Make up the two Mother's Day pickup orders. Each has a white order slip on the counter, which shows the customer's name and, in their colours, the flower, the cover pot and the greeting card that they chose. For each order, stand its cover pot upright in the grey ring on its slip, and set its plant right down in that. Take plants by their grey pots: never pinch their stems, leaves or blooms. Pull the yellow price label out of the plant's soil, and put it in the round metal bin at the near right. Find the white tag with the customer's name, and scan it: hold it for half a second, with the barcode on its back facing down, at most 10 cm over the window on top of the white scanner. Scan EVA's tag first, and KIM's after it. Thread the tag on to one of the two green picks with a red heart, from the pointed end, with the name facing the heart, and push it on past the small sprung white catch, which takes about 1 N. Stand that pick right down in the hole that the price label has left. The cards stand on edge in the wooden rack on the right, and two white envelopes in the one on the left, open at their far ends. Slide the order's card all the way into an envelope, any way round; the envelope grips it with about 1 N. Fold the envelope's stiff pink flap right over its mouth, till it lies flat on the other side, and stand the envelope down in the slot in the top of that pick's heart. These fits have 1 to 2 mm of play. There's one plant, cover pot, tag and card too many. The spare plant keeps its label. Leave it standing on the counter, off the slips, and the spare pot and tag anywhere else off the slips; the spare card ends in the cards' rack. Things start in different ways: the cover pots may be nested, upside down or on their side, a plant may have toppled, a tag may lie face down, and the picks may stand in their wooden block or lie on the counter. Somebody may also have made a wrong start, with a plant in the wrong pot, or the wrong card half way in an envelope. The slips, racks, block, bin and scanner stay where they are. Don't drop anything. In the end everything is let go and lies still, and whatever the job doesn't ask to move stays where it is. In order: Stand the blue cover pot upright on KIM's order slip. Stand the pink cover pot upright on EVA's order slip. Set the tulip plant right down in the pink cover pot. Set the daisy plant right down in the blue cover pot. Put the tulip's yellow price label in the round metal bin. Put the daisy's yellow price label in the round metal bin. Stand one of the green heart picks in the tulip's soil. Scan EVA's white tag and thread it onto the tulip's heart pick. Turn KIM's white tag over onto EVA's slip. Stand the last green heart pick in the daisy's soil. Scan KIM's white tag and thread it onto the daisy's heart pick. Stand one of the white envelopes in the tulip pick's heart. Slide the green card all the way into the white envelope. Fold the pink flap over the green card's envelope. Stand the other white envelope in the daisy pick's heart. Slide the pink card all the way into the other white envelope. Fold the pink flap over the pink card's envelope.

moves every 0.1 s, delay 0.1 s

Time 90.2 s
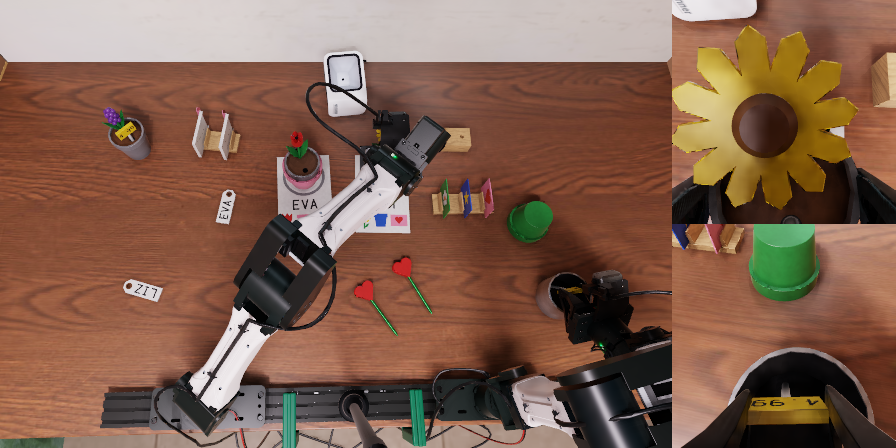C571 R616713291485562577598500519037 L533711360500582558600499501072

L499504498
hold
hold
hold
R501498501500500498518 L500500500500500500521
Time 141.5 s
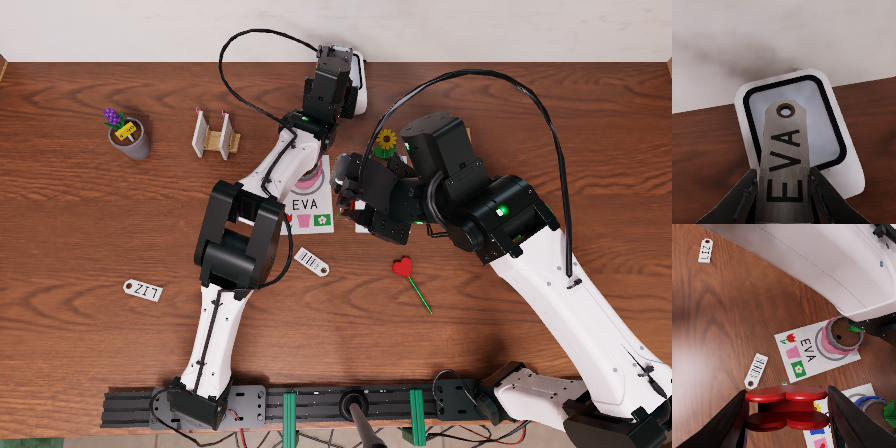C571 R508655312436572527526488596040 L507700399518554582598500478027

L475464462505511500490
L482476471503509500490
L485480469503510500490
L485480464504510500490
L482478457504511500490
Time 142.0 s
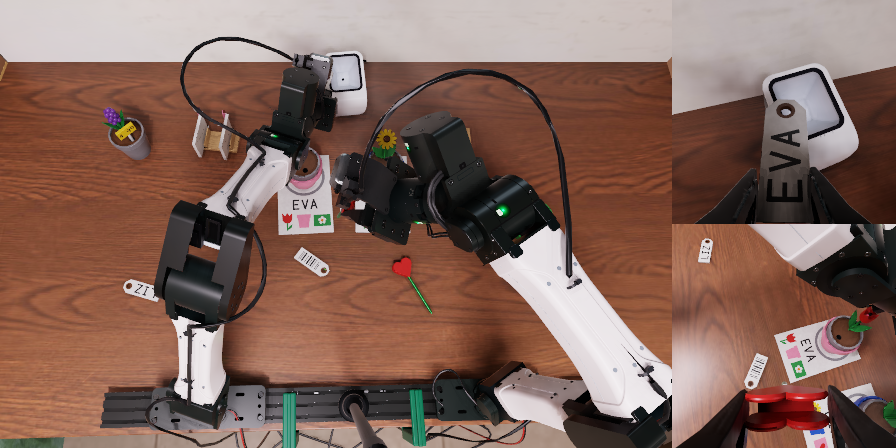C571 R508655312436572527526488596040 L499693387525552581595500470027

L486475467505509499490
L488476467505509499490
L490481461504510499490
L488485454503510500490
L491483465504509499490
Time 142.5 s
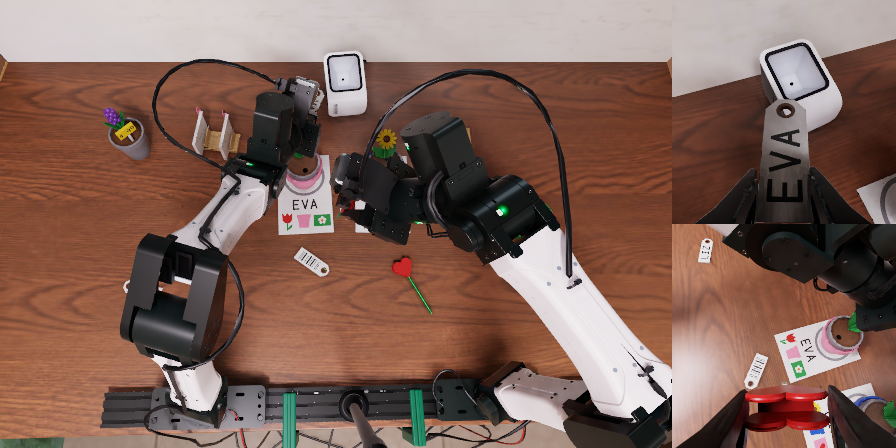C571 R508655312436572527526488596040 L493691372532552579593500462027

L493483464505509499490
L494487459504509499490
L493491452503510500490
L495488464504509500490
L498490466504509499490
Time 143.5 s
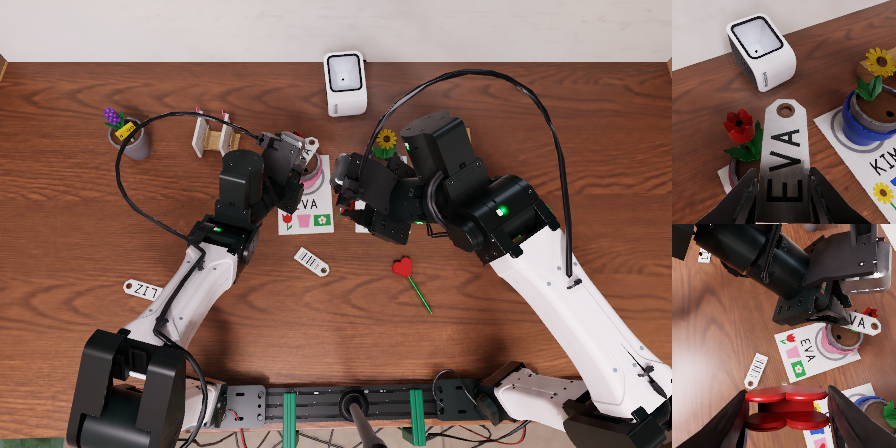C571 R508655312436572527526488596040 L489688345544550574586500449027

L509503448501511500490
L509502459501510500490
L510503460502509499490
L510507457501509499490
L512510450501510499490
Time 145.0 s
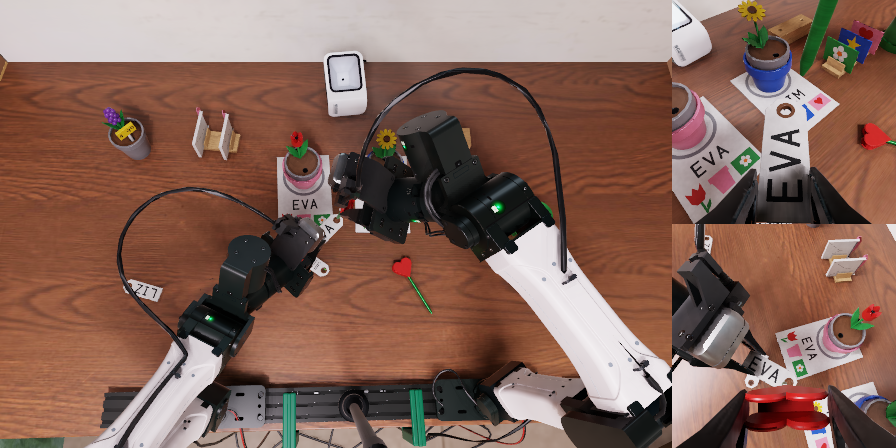C571 R508657313436573525526489596040 L498691311561549563572500430027

R497515505496500497490 L498507492
R497515505496500498490 L498503495
R497514505496500498490 L499501498
R496514504496500498490
R497513504496500498490
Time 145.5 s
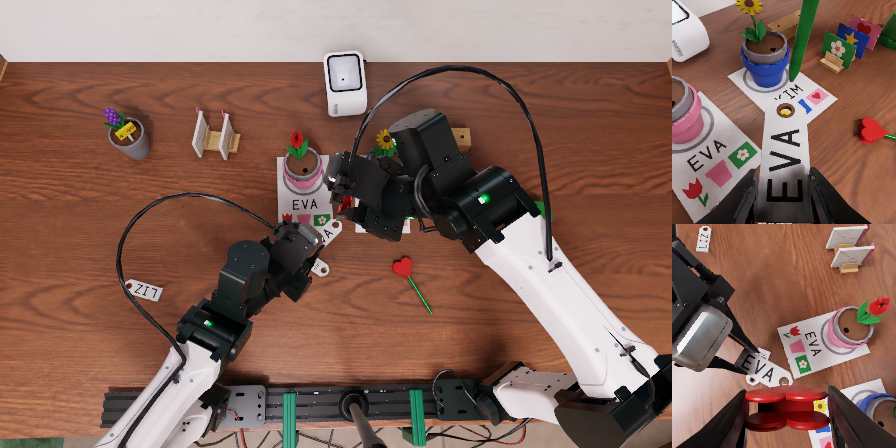C571 R507661314438575523526492596040 L498693309561549562572500430027

R497510503497500498490
R498507502
R498506501
R498505501
R498505501
R498504501
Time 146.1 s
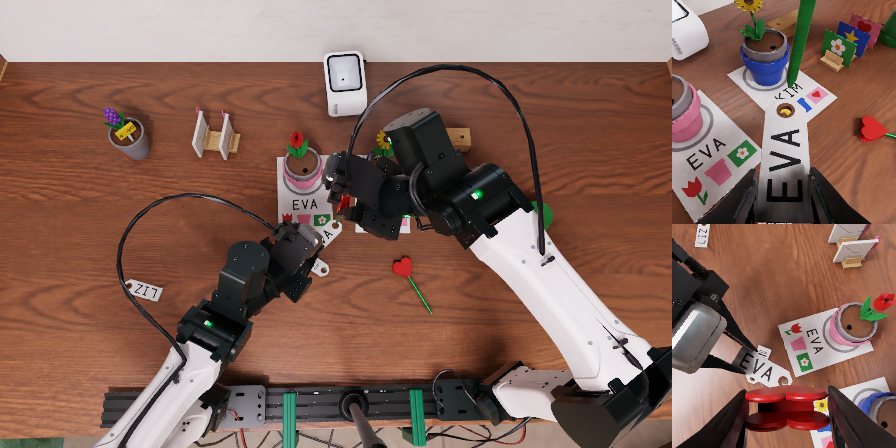C571 R507663315439576522526493596040 L498693309561550562572500430027

R498502500
hold
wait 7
R500498501
R500498501
hold
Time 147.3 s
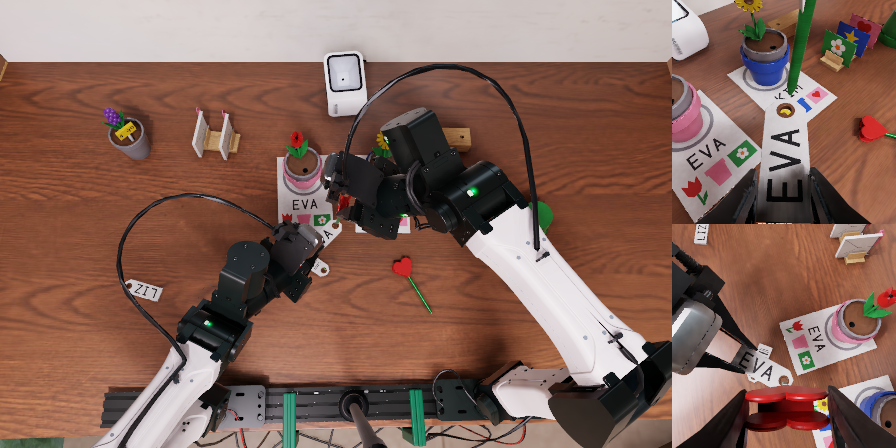C571 R507664315440577521526494596040 L498693309561550562572500430027

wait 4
L501494500
L501487500
L501487501
L503485504
L504486505503500498490
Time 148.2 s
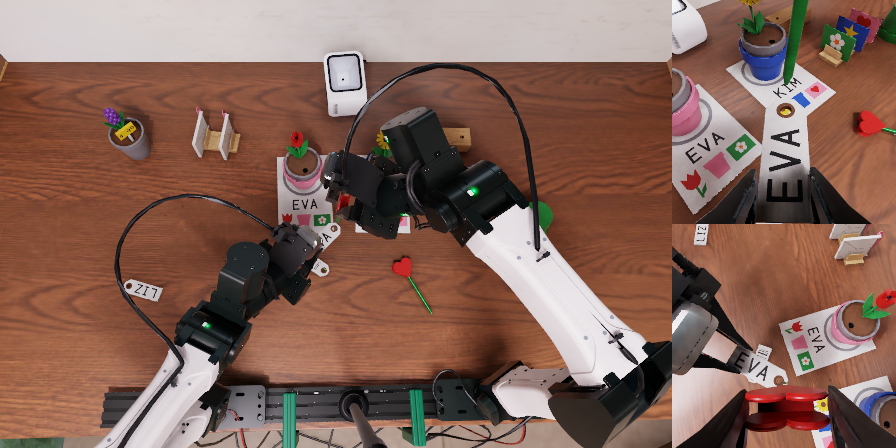C571 R506664315440577521526494596040 L497693308560551561572499430027

L503488504
L503488503
L503488503
L503489503
L502493502
L502497501
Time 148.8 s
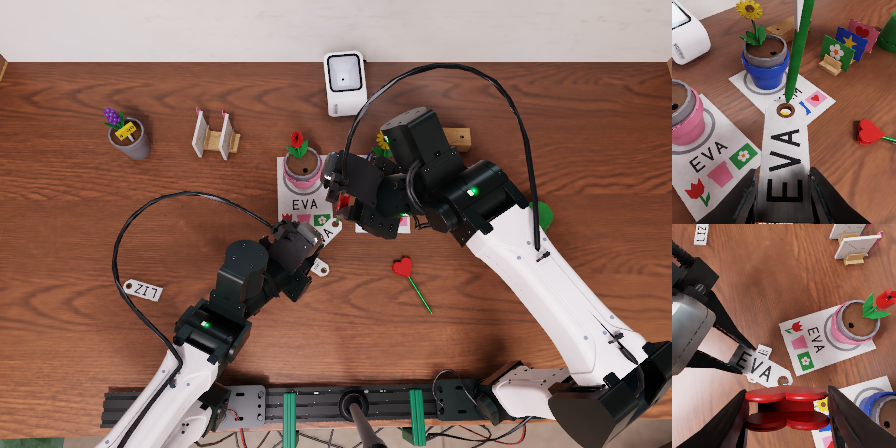C571 R506664315440577521526494596040 L498690309561549562572500430027

hold
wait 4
R500503500
R499506501499500499490
R499508501
R499510502497500499490
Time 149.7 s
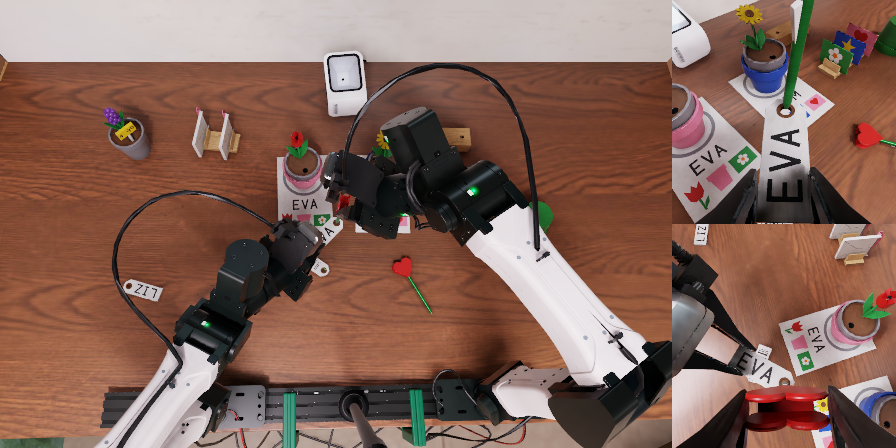C571 R506664315440577521526494596040 L498690309561548563572500430027

R499511503497500498490
R499510502
R498509502498500499490
R499508501498500499490
R499508501
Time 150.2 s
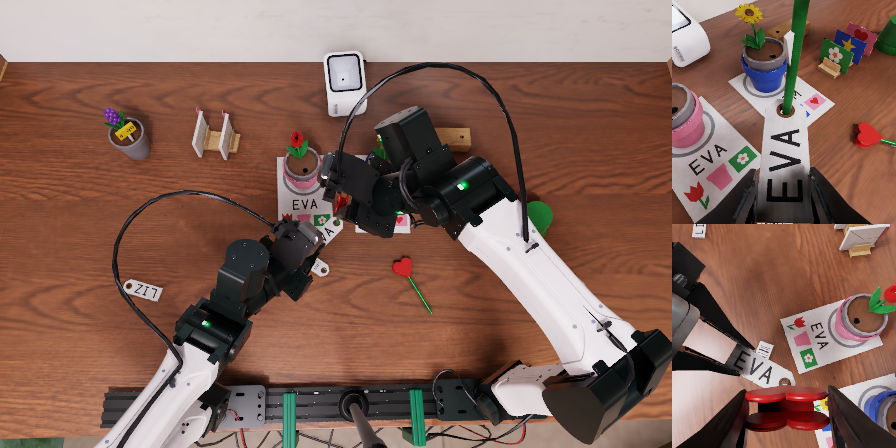C571 R506667316441579518526497597040 L498690309561549562572500430027

R499509502498500499490
R499510502497500499490
R499510502497500499490
R498510501497500499490
R498509501
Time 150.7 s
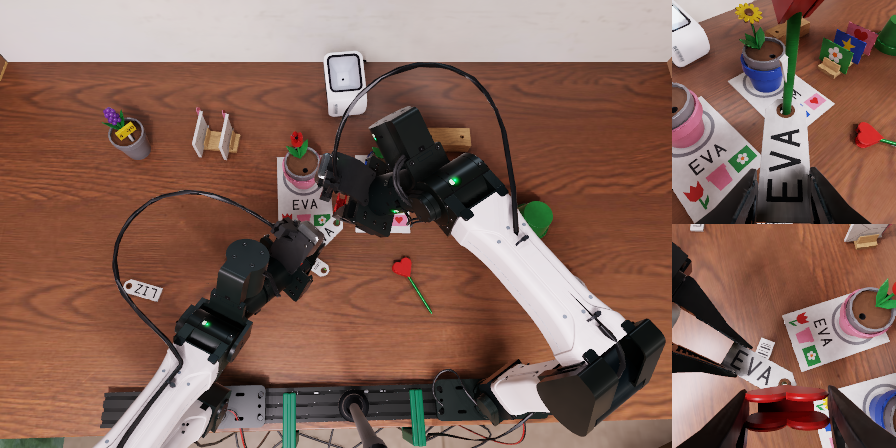C571 R506670317443581516526499597040 L498690309561549562572500430027

R498508501498500499490
R498509501498500499490
R498511501497500498490
R499509501
R499509502
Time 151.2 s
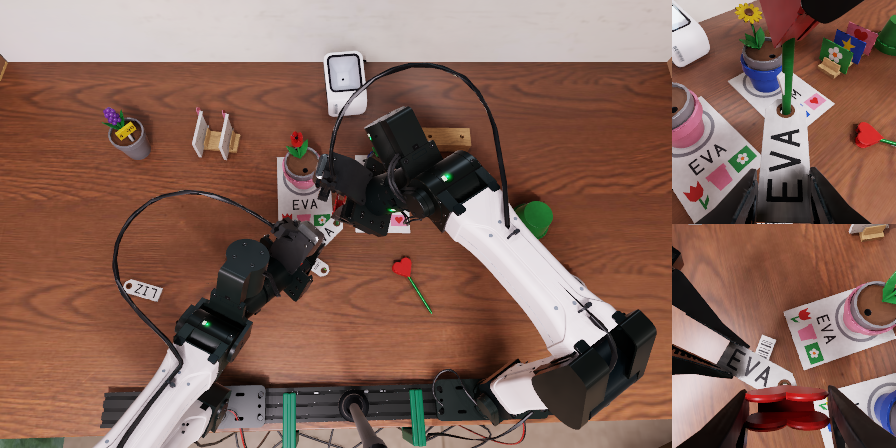C571 R505673317444582514526501597040 L498690309561549562572500430027

R499509502498500499490
R499509501
R499511502497500498490
R499511501497500498490
R499510502
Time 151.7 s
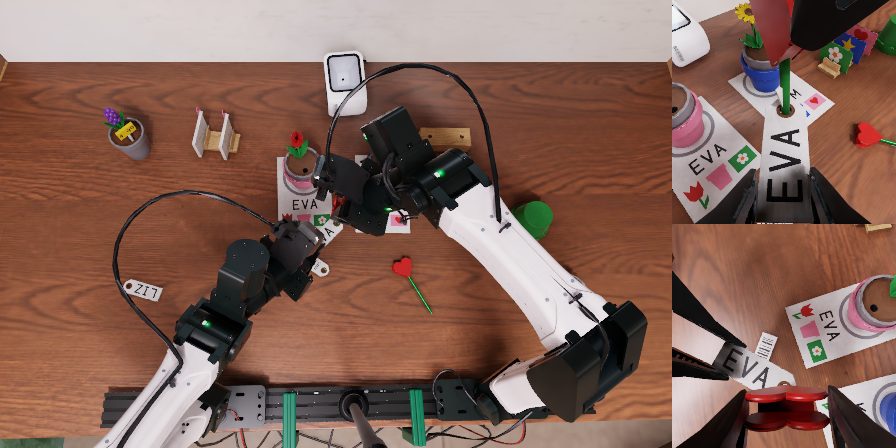C571 R505676318446583512526503597040 L498690309561549562572500430027

R500510501
R500510501498500499490
R500510501
R499513501497500498490
R499513501497500498490
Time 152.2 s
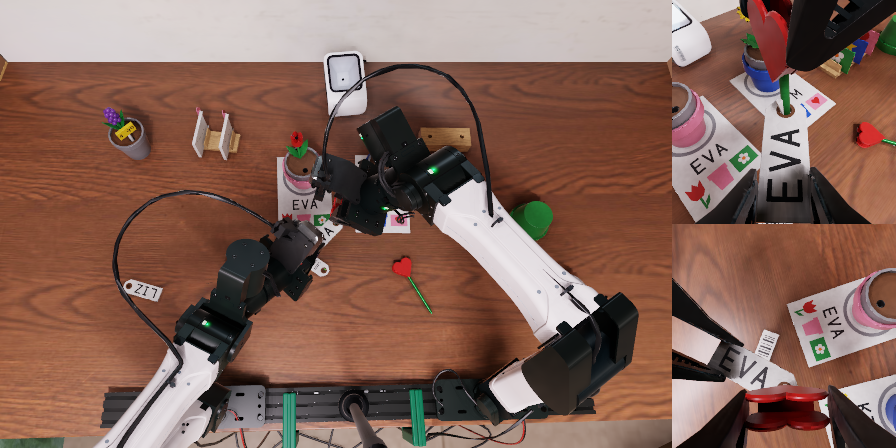C571 R505678318447584510526505596040 L498690309561549563572500430027

R499513501497500498490
R500512502498500498490
R500512502498500498490
R500512501498500498490
R500509501
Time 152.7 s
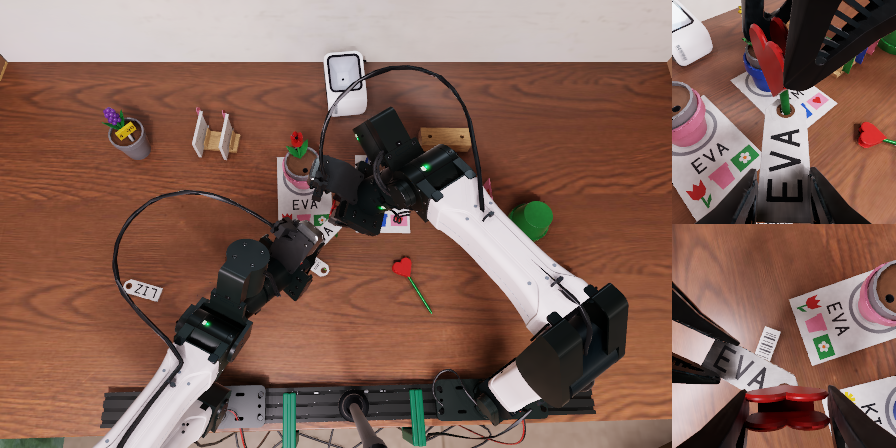C571 R504682318448585508526507596040 L498690309560549563572500431027

R501506501
R501505501
R501505501
R500505501
R501504500
R501504500
R501503501
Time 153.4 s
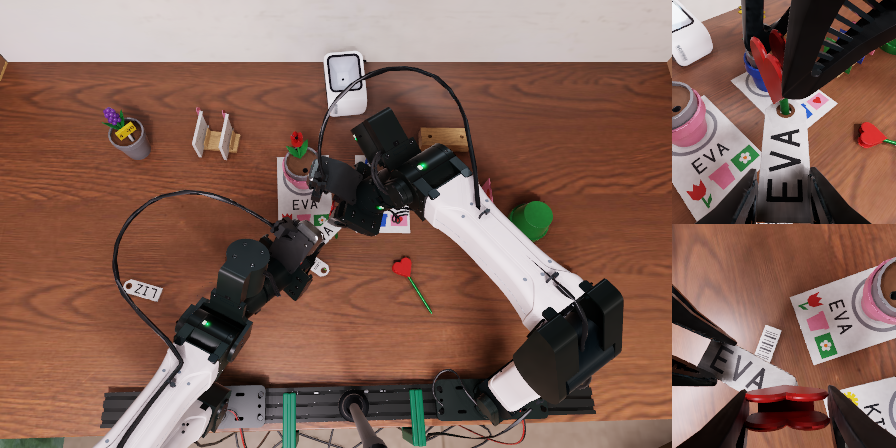C571 R504683318449586506526509596040 L498690309560549563572500431027

R501503501
R501503500
R501503500
R501503500
R501503500
R501502500
R500502500
R500502499
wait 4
L500500499500500500516
R501500499 L500500499500500500516
L500500499500500500513
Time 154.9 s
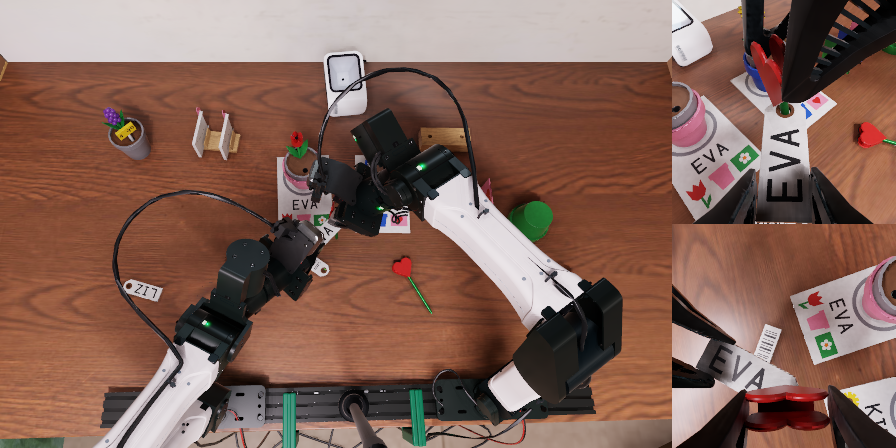C571 R504684319449586507526508596040 L498690309561549563572500430034

R499499497 L498501501
R492492509501504503490 L498502501
R485487522504508504490 L498502501
R481483530505511504490 L498502501
R480474535506513504490 L498502501
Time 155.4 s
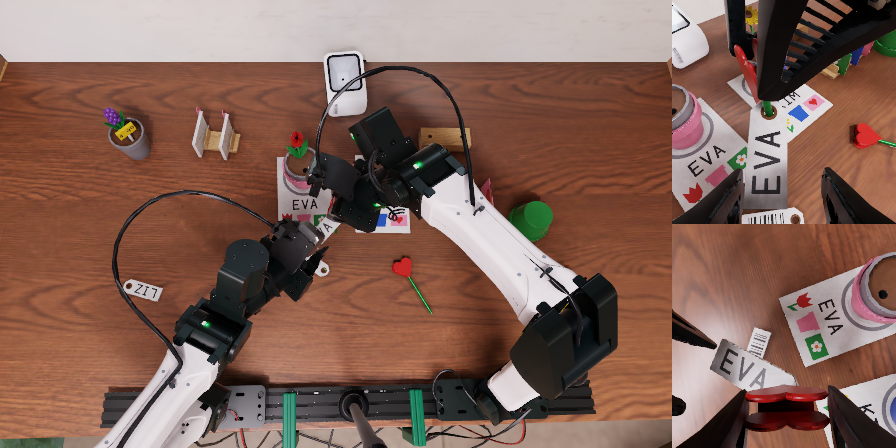C571 R503685323450586511531506595040 L498689309562548562571500430041

R481467536507514505490 L498502501
R482464538508515506490 L498502501
R482464538507515506490 L489505490499500501500
R482465537507516505490 L479509479498500502500
R483467534506515505490 L474512473498501502500
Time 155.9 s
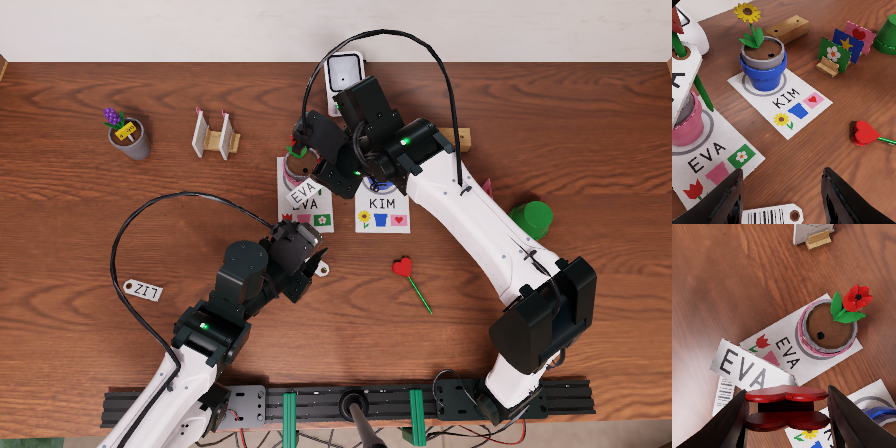C571 R497676338449582527546500589040 L497689307561549562572499430041

R486480530505516504490 L469507486500496500500
R489492527505517504490 L467500499503493498500
R491499522504515504490 L471497505503492498500
R495497513503510503490 L475496505502494498500
R500497505502506502490 L476494505502495498500
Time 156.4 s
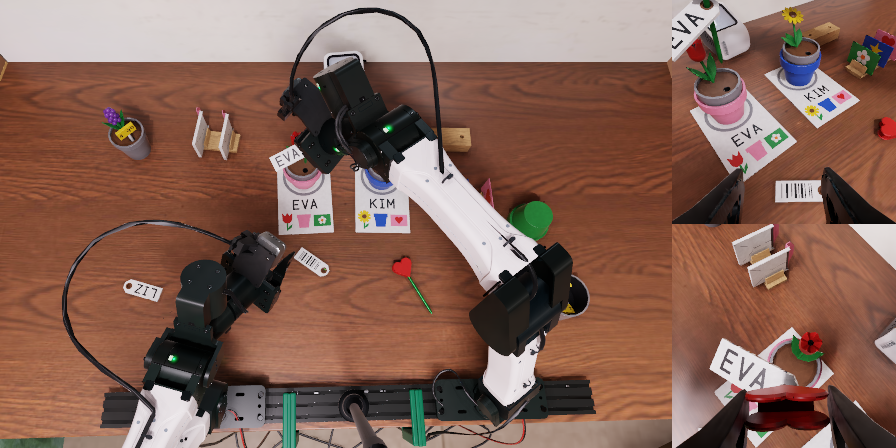C571 R492673349452577542561496579040 L483686305553545572580501440041

R502497501502503502490 L475488507504494498500
R503497499501502502490 L477484507505495498500
R502492498502501502490 L486486504504498498500
R501495500501501502490 L489487504504499498500
R500501500500501501490 L490489503503498498500
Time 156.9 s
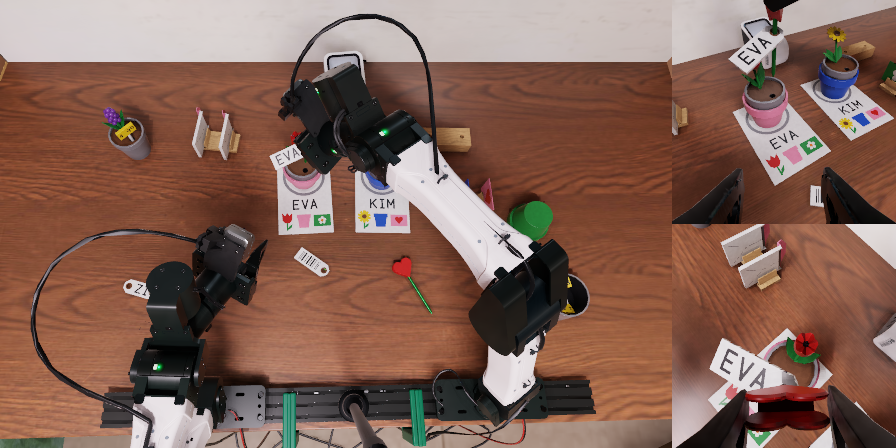C571 R492676350453577543564496577040 L472682309545539580587501451041

R500504501499501500490 L488489504503497498500
R499507502 L490488504503498498500
R499509502498501500490 L492489504503498498500
R499512502 L494490503503499499500
R499512502497501499490 L494491503503499499500
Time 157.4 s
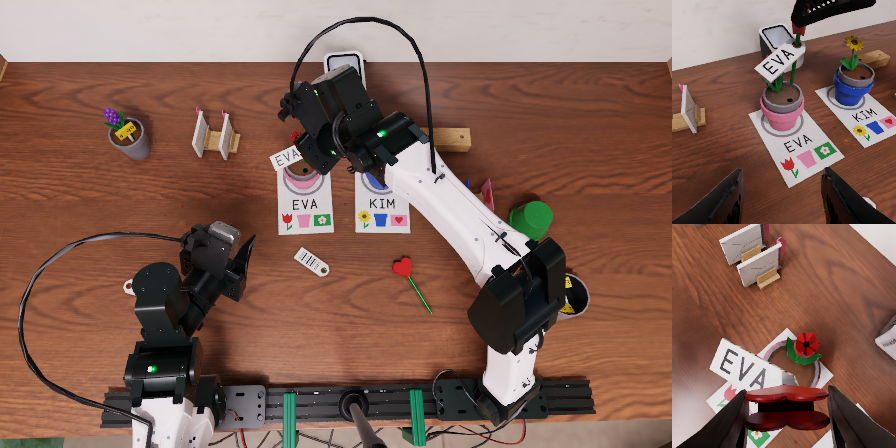C571 R492678351453577543564496577040 L468680310541537583590501456041

R499511502 L494490503503499498500
R499509502 L494489503503499498500
R499506502498501500490 L495489503503499498500
R499504501 L497490502503500498500
R499502501 L499491502503501499500
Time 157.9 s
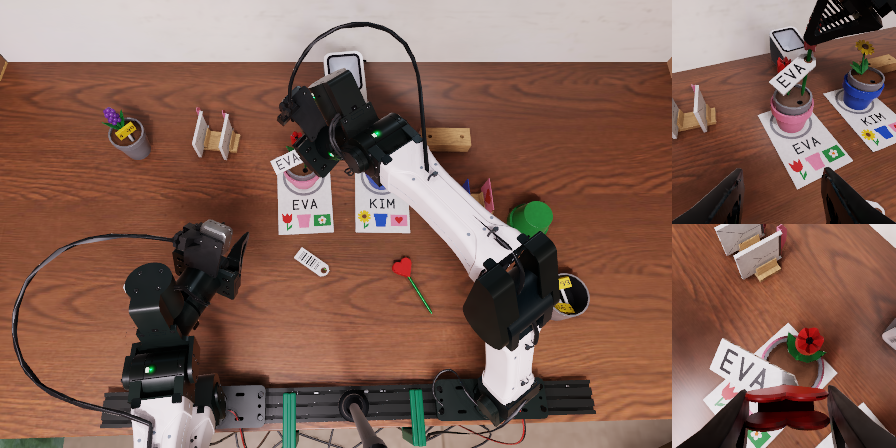C571 R491682351454579541564497577040 L465680311538536585591500459041

L500492501503501499500
R500497501 L501492501
R500497501 L501493501
R500497501 L500494501
R500497501 L500495501
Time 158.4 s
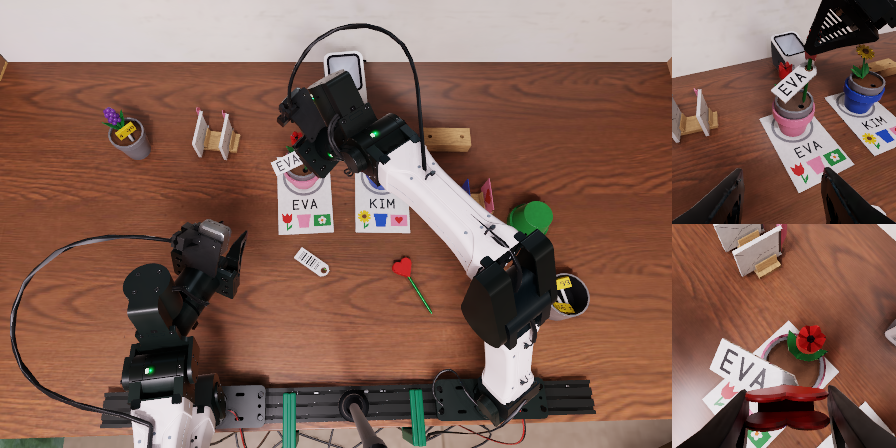C571 R491683351454579541564498577040 L465678311538535586591501459041

R500497501 L500496501
R500497501 L501498501
R499496501
R499496501
R499496502
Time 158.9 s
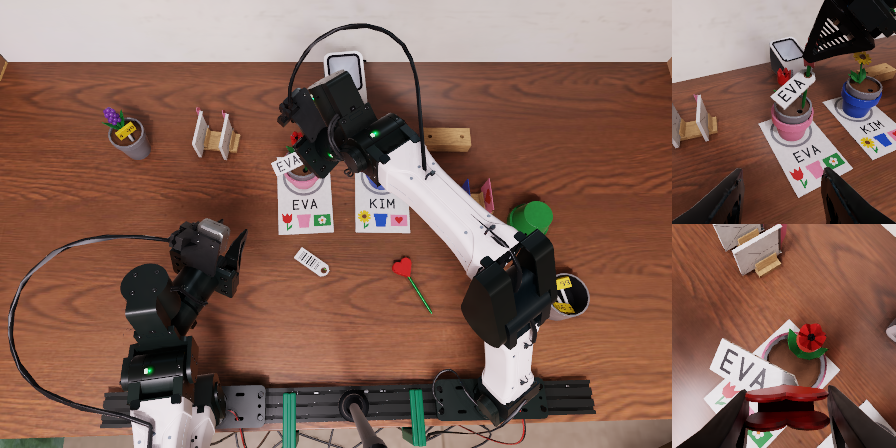C571 R491683351455579540565498576040 L465677311539533586591501458041

R499497501
R499498501
hold
hold
hold
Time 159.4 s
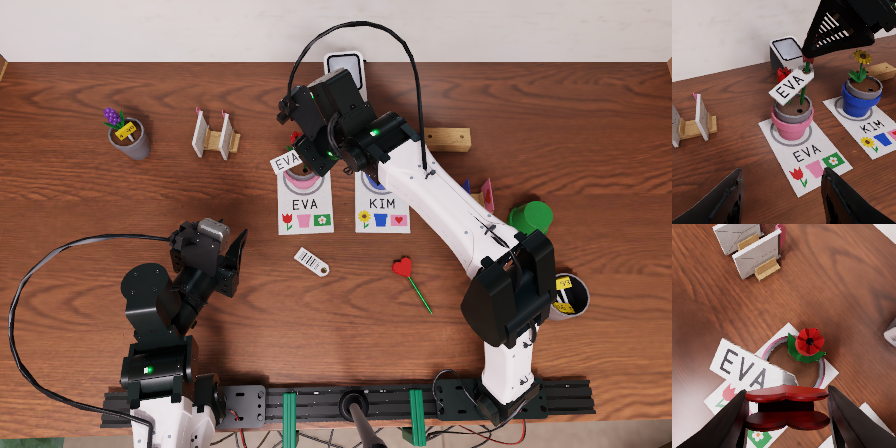C571 R491682352454579541565498576040 L465677311539533586591501458041

hold
R500503501
R500506502
R500508502499500499490
R500507501
R500505501
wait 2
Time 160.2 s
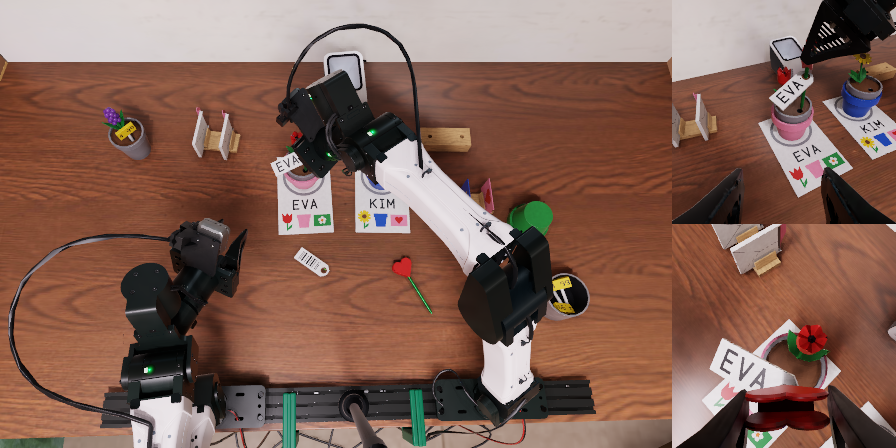C571 R491685352455580540565498576040 L465677311539533586591501458041

hold
R500499501
R500499502
R500499502
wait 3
R500503502
R500506501
R500507501
R501509501499500499490
R501514500497500498490
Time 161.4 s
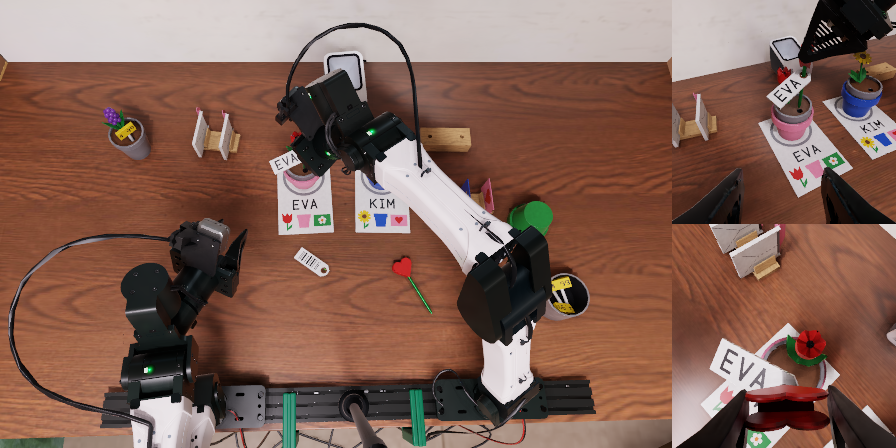C571 R490685353454579540565498576040 L465677311539533586591501458041

R501514499497500498490
R501512500
R501509500
R501508500499500499490
R501511500
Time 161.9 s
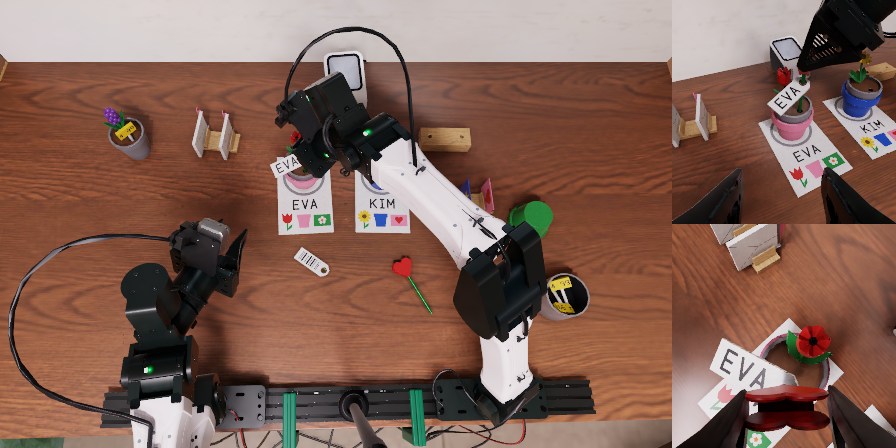C571 R490688353456581539565499576040 L465677311539533586591501458041

R501513500498500498490
R501512500
R500512500
R500511500498500499490
R500511500
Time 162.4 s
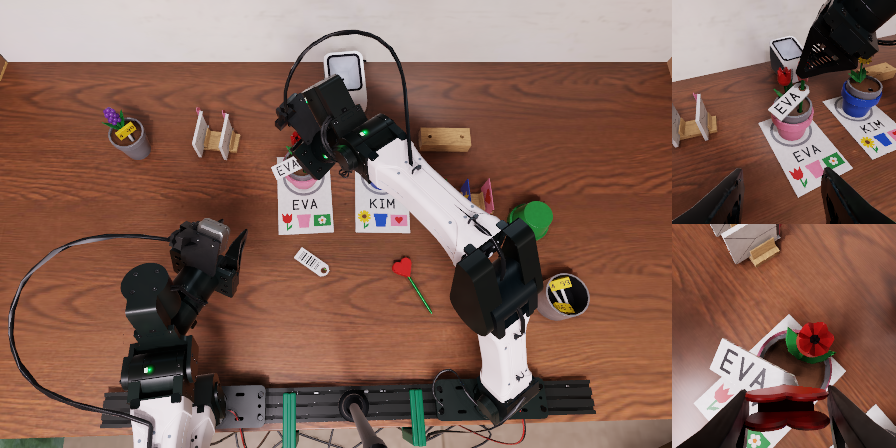C571 R490691353457582538565499576040 L465677311539533586591501458041

R500512500
R499512500498499499490
R500511500
R500508500
R500505499
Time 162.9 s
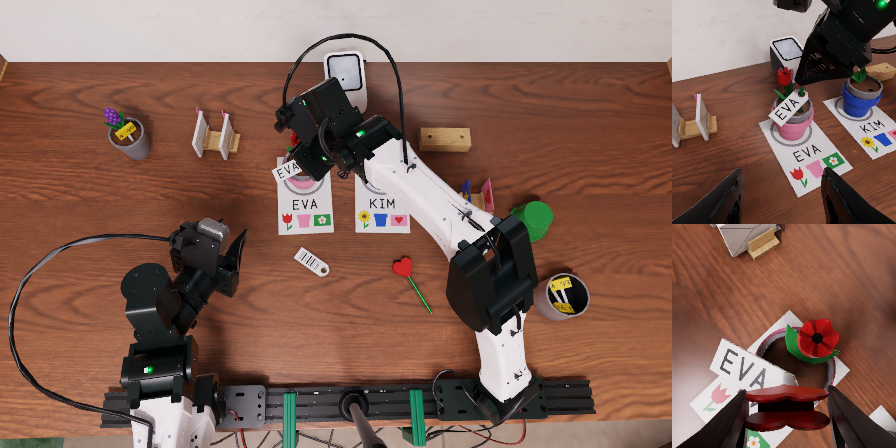C571 R490694354458583536565500576040 L465677311539533586591501458041

R500503499
R500503499
R500503499
R500503499
R500503499
R500503499
R500502499
R500502499
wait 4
R501502499
hold
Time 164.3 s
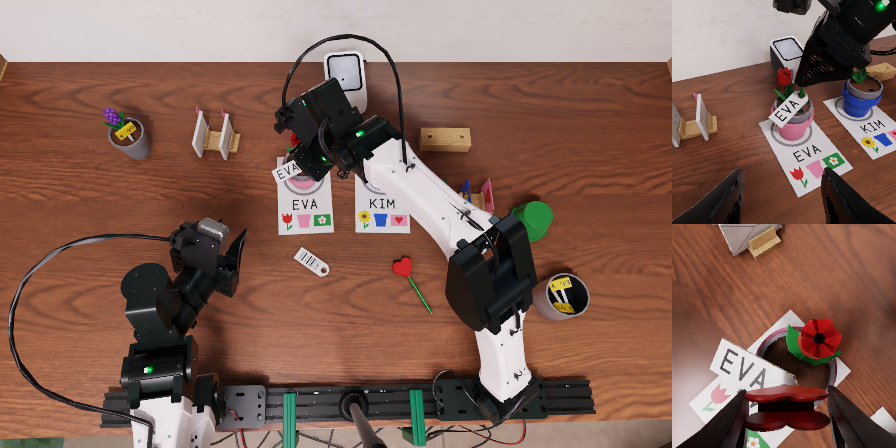C571 R490695354458583536564500577040 L465677311539533586591501458041

R501502499
R501502499
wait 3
R502492500501500501523
R503483501502500503523
R506474498502500503519
R509466495503500503500
R513453489504500503500
R516440484506500503500
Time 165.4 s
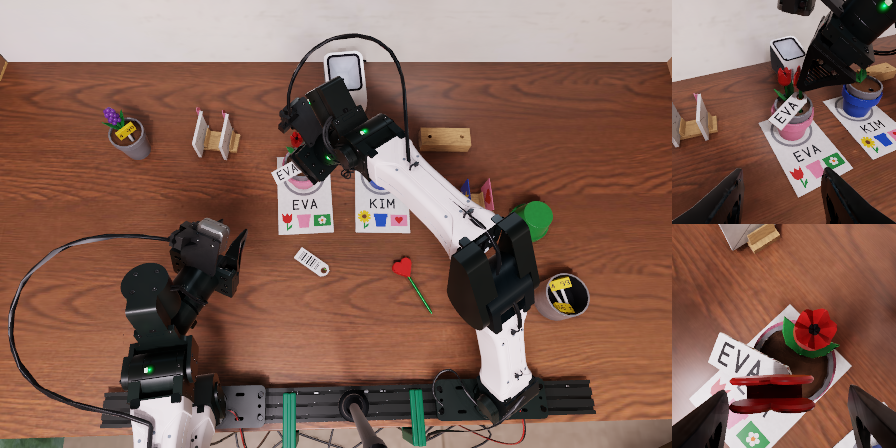C571 R492695353457584534564502577061 L465677311539533586591501458041

R513430473507500505500
R510428463507499506500
R506452456506498506487
R502475453506499505487
R497492454504499505493
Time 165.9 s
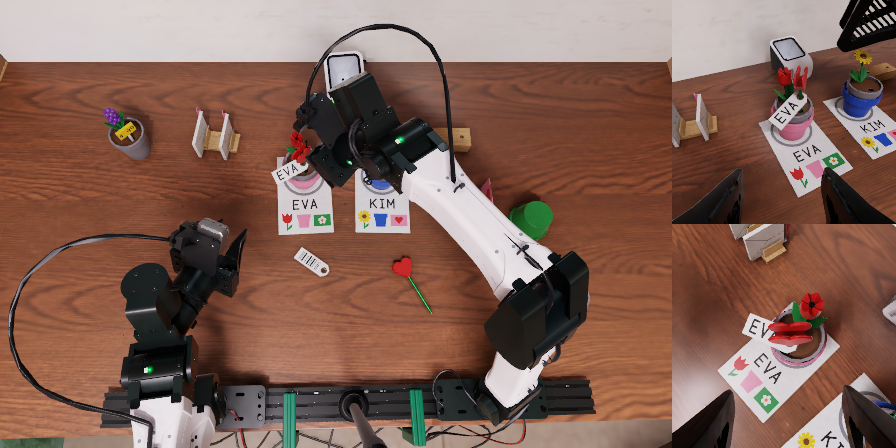C571 R498677342453580538564500577052 L465677311539533586591501458041

R496503456503499504500
R499505461503501504500
R500507461504501503500
R500498473504502503500
R500501476504502503500
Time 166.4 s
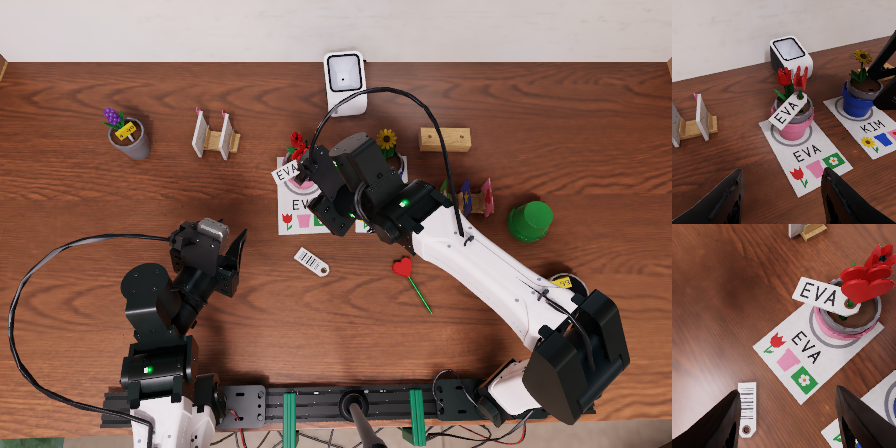C571 R497685325449578536560502580048 L465677311539533586591501458041

R500506477505502503500
R501514470503502502500
R501506479503502502500
R500507483504503503500
R499511485505503504500
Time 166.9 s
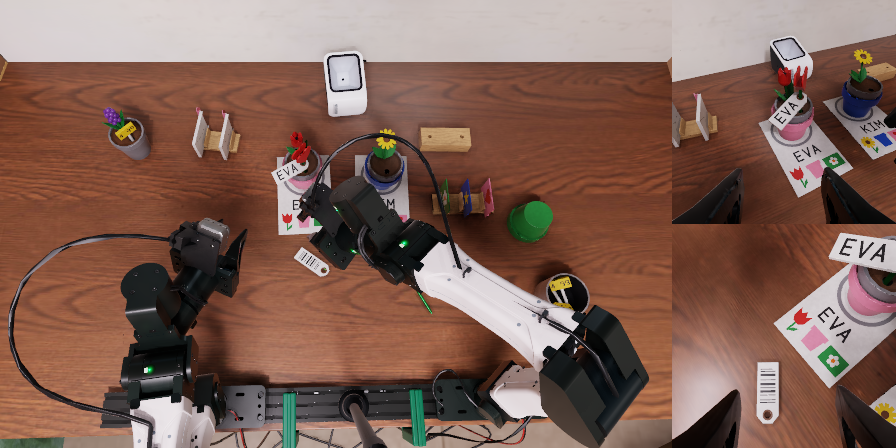C571 R497695315447577536559503581048 L465677311539533586591501458041

R500520479504502503500
R501513485502502501500
R501513490502503501500
R498513496503503502500
R500513495502502500500
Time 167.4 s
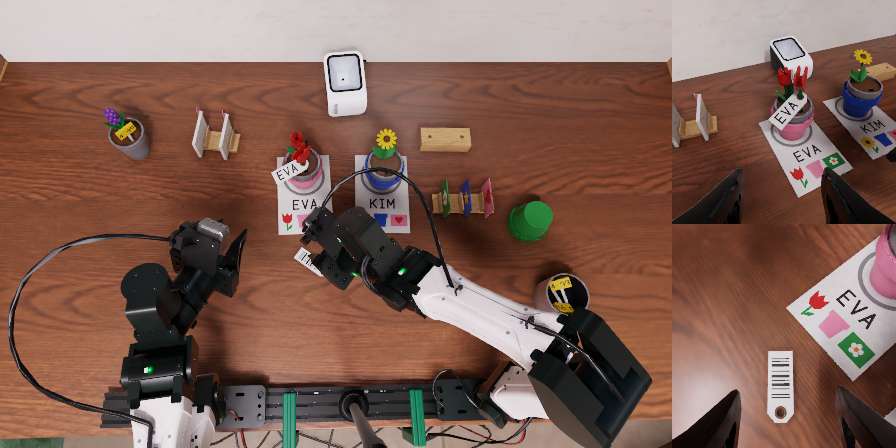C571 R497704310445575537558503581048 L465677311539533586591501458041

R501518495
R499518496
R499520496
R500518496
R500513498
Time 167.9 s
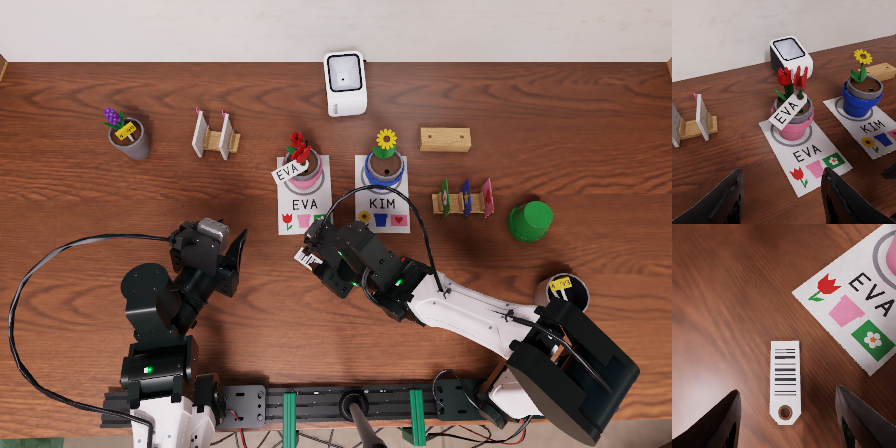C571 R497713307444574538558502582048 L465677311539533586591501458041

R499509499
R499507500501502499500
R498507500
R498507500
R498507500502501499500
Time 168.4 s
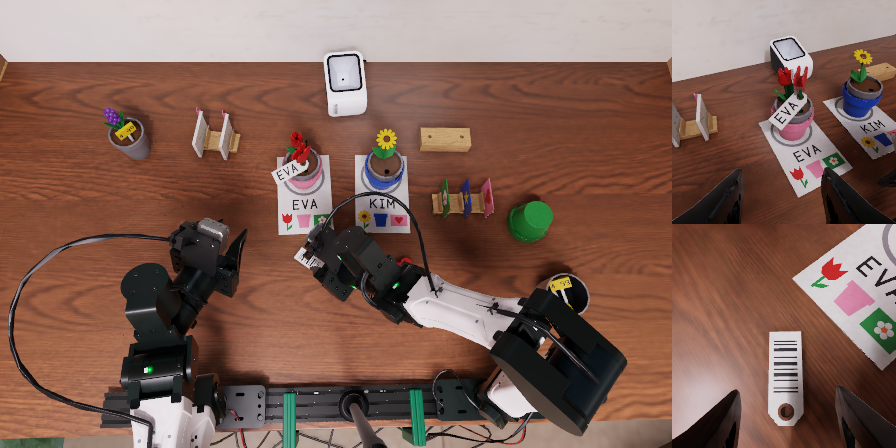C571 R497718307444574537558502581048 L465677311539533586591501458041

R499505499
R499502499
hold
R498498500
R498498500
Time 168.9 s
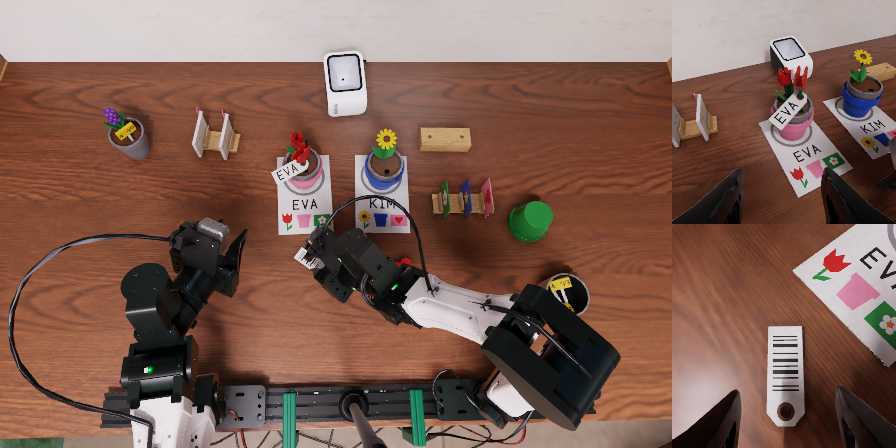C571 R498720307445575537558502581048 L465677311539533586591501458041

R498498501
R499498502
R499498502
R499498501
R499498501
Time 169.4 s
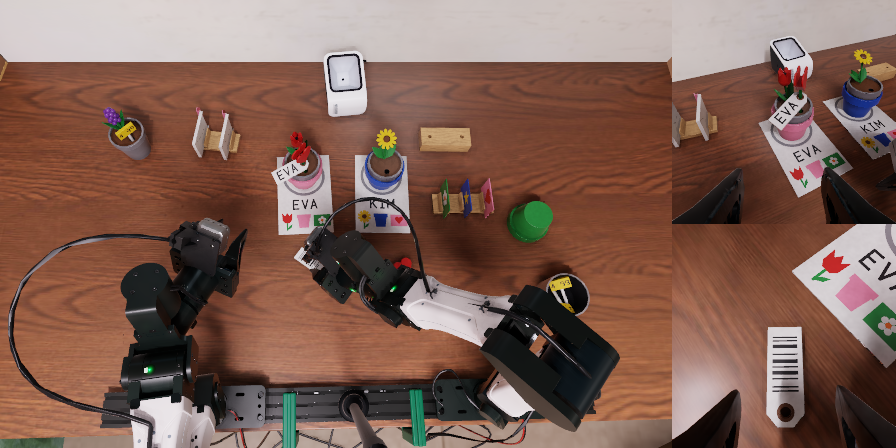C571 R498720307446575539558500581048 L465677311539533586591501458041

R499498501
R499498501
R499498501
R499498501
R499498501
R499499501
R499499501
R499499500
R499508500
R498515501
R501522498
R504525495497500497500
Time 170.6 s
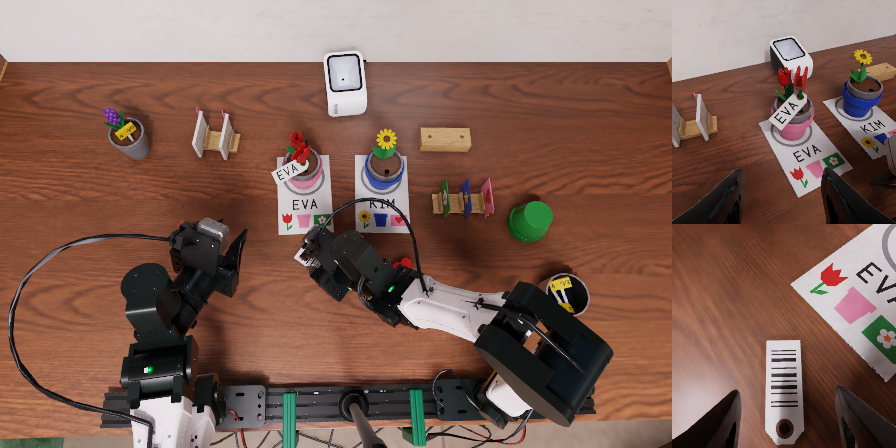C571 R496720308444572541559500581048 L465677311539533586591501458041

R505522494497500497500
R505520494497500498500
R505519494498500498500
R505518494498500498500
R505518494497499497500
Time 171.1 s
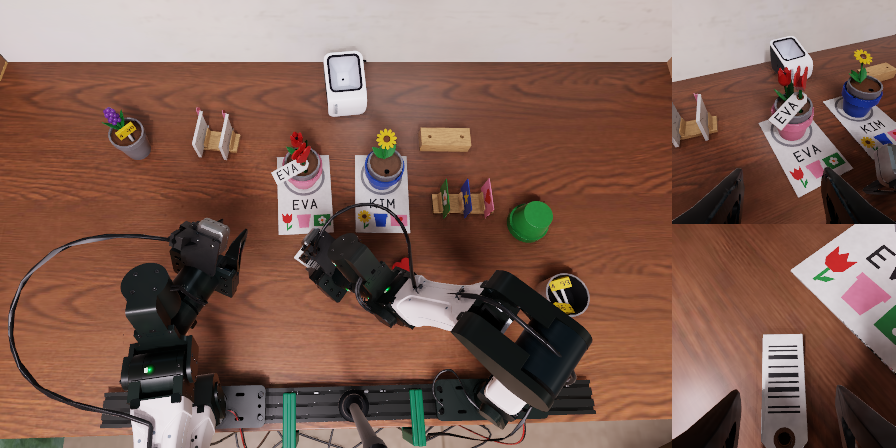C571 R495725309444572541559500581048 L465677311539533586591501458041

R505517494497499497500
R505513494498499498500
R505510495
R505509495
R506509495498500498500
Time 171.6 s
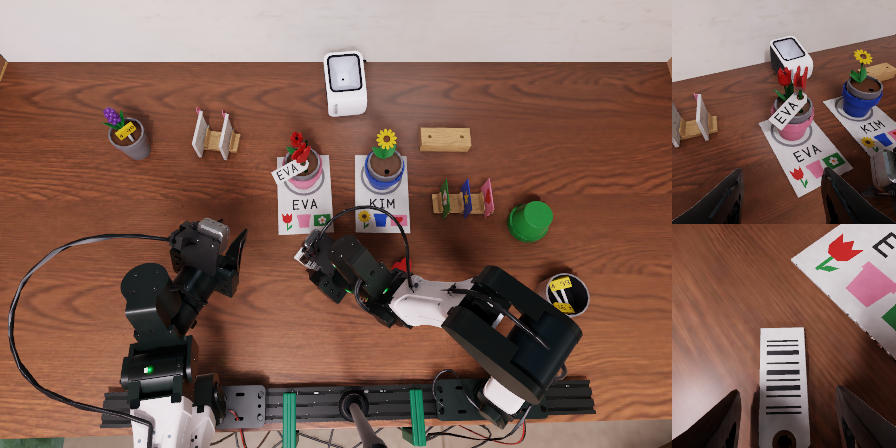C571 R495728309444573540559501581048 L465677311539533586591501458041

R506509495498500497500
R505509495
R504507495
R503506496
R502503497
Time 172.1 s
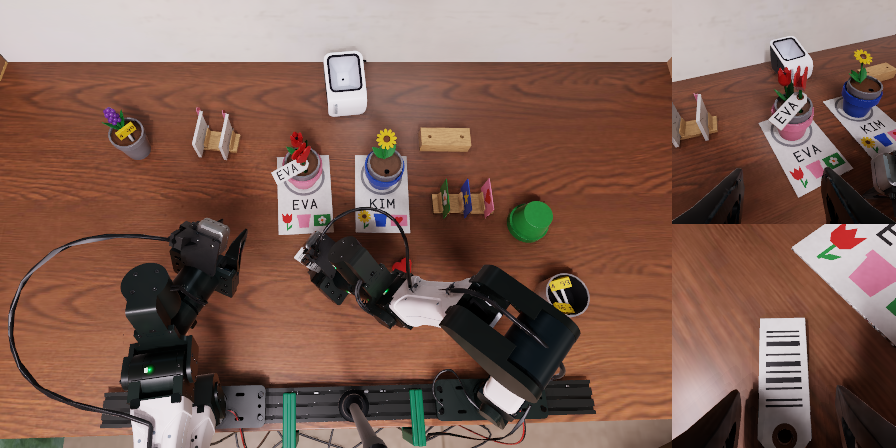C571 R496729308445574540559501581048 L465677311539533586591501458041

R501502498
R501501498
hold
hold
hold
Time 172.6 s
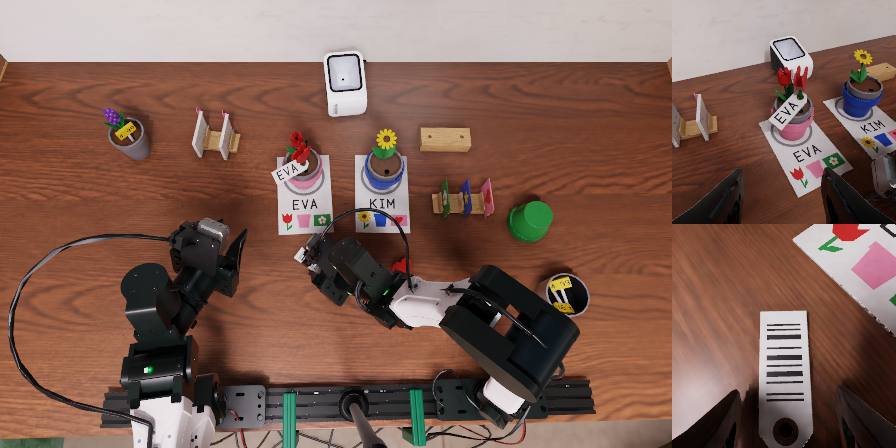C571 R497730307446575539559501581048 L465677311539533586591501458041

R500500499500500500460
R500500499500500500460
R500500500500500500474
R500500500500500500474
R500500500500500500474
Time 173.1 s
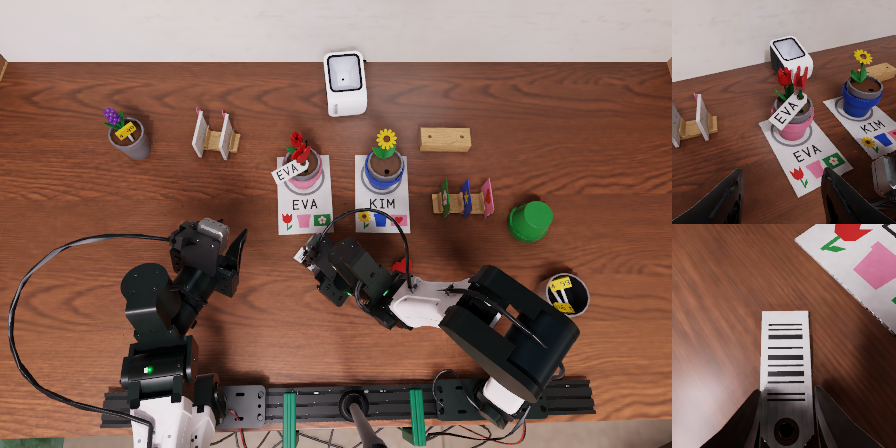C571 R497730307446575539559501581027 L465677311539533586591501458041

R500492502501500501490 L503502500495501497500
R501484503502500503490 L505504500491501495500
R501476505503501504490 L508505500488501493500
R500469507505501505490 L509504499488501492500
R498457509510497507490 L511501499486501490511
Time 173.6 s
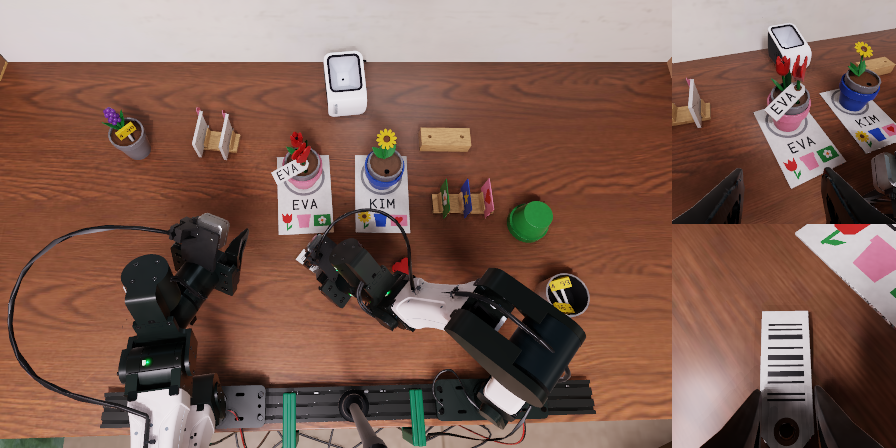C571 R498729306446575538559501581027 L465679312540540583591493459041

R499451507514493508490 L512499499484501487511
R502455506518490508490 L514496499483501485505
R504460508520488508490 L516495498482501484500
R507465509521487508490 L517494498482501483500
R508466509521486507490 L517494498482501483500
